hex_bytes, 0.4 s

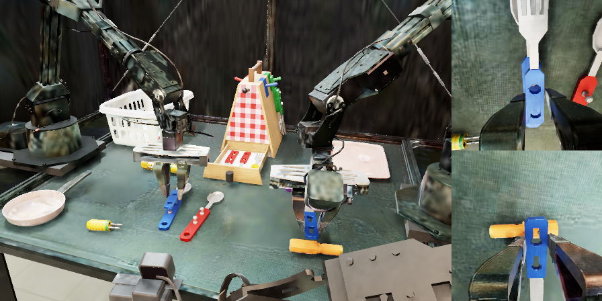R 144 363 529, -3 100 -6, -99 -2 15, 22. L -109 391 681, 2 100 -2, 99 -3 -14, 19. Camera 432, 0 40 92, 100 0 0

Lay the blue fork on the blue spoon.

800800800800800800FFF80D7EB84B82D8247FFFFF
